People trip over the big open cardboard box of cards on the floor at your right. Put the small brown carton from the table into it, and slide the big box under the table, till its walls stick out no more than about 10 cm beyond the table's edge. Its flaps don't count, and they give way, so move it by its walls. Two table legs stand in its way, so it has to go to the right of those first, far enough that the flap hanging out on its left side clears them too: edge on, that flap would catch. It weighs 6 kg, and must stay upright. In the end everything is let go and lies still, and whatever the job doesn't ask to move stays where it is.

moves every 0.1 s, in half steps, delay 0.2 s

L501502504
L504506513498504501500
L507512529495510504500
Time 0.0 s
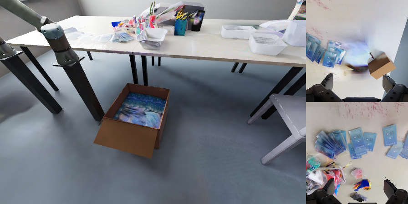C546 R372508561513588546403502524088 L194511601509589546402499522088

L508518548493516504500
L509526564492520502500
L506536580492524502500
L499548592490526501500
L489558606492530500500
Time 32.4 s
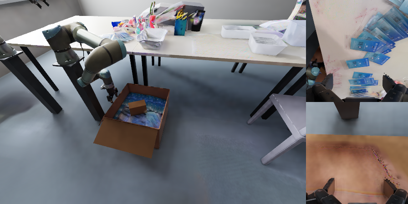C546 R403715464501600500529500596087 L262546595557582491515500599088

R494534502
R496534501
R496530501
R501518502
R504506501
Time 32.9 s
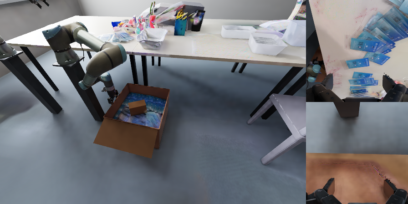C546 R402722464501600499529500596087 L262546595557582491515500599088

R508500498
R510498497
R510498497
R510496497
R510496497
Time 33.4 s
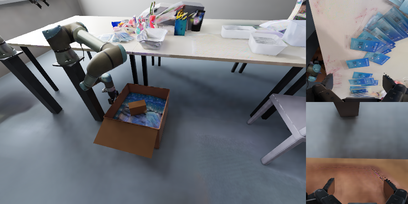C546 R403723464501600500529500596087 L262546595557582491515500599088

R513494496
R515492495
R519492494
R519492492
R519492492
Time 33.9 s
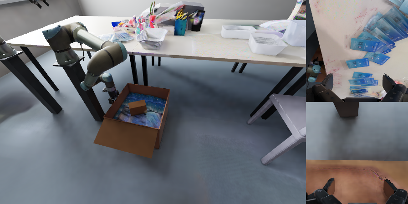C546 R404723464500600500529500596087 L262546595557582491515500599088

R519492492
R520492492
R520492492
R520492492
R519492494
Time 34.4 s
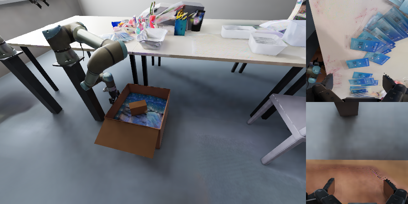C546 R406721463500600500529500596087 L262546595557582491515500599088

R521492494
R521492494
R520492492
R519492492
R500500500500500500500
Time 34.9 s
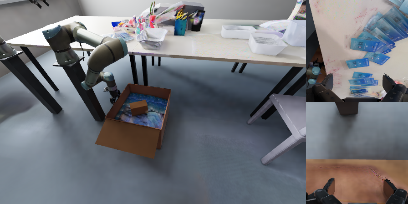C546 R407720463500600500529500596087 L262546595557582491515500599088

hold
R485510505
R489508504
R490506503
hold
